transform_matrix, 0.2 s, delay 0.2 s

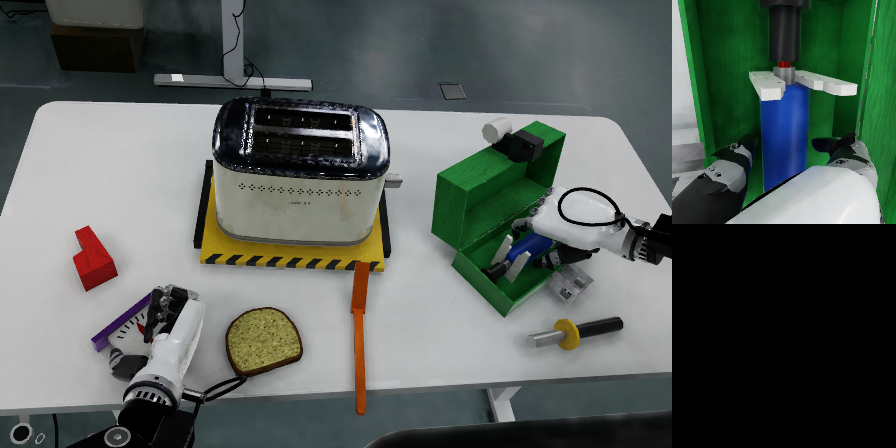R 475 -244 25, 18 17 -97, 82 51 25, 42, tips 25 125 186, 27 183 204, 3 129 154, -17 138 147, -37 148 142. L 364 336 26, 59 62 -51, 72 -69 -1, 65, tips -34 89 197, -36 185 205, -4 124 152, 14 136 145, 32 148 139. Camera -3 196 690, 62 -16 -77, -11 -99 12
right matrix: -0.536 0.824 0.185 0.475 0.843 0.511 0.167 -0.244 0.043 0.245 -0.968 0.025; gripper: 0.042; thumb: 0.025 0.125 0.186; index: 0.027 0.183 0.204; middle: 0.003 0.129 0.154; ring: -0.017 0.138 0.147; little: -0.037 0.148 0.142
left matrix: 0.360 0.721 0.591 0.364 0.366 -0.692 0.622 0.336 0.858 -0.008 -0.514 0.026; gripper: 0.065; thumb: -0.034 0.089 0.197; index: -0.036 0.185 0.205; middle: -0.004 0.124 0.152; ring: 0.014 0.136 0.145; little: 0.032 0.148 0.139

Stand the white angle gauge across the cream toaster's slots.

right matrix: -0.535 0.824 0.185 0.475 0.844 0.511 0.166 -0.244 0.042 0.245 -0.969 0.025; gripper: 0.047
left matrix: 0.363 0.723 0.588 0.362 0.365 -0.691 0.624 0.337 0.857 -0.012 -0.515 0.030; gripper: 0.052
